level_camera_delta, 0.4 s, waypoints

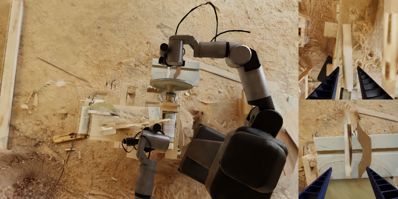R 128 1127 387, 2 99 17, 99 0 -11, 75. L -15 1135 -34, -18 98 -1, -6 0 100, 41. Camera 1172, 0 99 16, 100 0 0

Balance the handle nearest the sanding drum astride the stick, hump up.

R500500500500500500501 L500501499500500500459
